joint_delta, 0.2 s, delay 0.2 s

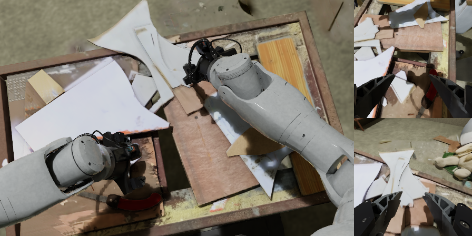R joints -62 -57 42 -84 56 41 -18, 527 -128 123, 58 22 -79, 36 -93 1, 51. L joints 28 -34 14 -112 -41 36 -16, 293 77 125, 7 -42 -90, -99 -17 0, 78. Camera 98 13 1205, 26 -5 -97, -19 -98 0

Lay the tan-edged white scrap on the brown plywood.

R537386441612481457479499 L508567484489548469444501
